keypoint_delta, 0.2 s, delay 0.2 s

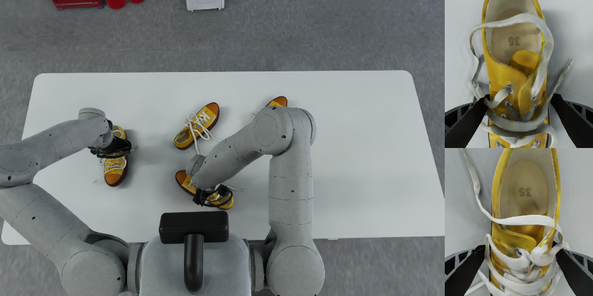R -31 1132 241, 0 100 0, -48 0 -88, 82. L -382 1128 382, 1 100 0, 100 -1 3, 82. Camera 1157, 2 94 34, 100 -2 0

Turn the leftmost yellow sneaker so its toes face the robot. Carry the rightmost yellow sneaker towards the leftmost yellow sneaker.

R500453500503500504499500496 L499456499504501500495500500
